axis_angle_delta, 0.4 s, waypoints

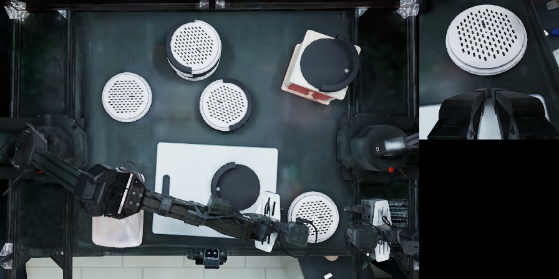R -204 -392 43, 0 40 -92, -100 0 0, 50. L -194 -195 31, -9 -58 -81, -99 16 -1, 4. Camera 2 -5 867, 3 1 -100, 0 -100 -1

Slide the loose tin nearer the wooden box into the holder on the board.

right position: 0.0 0.0 0.0; gripper: 5.0
left position: -1.0 -0.7 0.6; rotation: -0.82 0.26 -0.50 2.4; gripper: 0.3
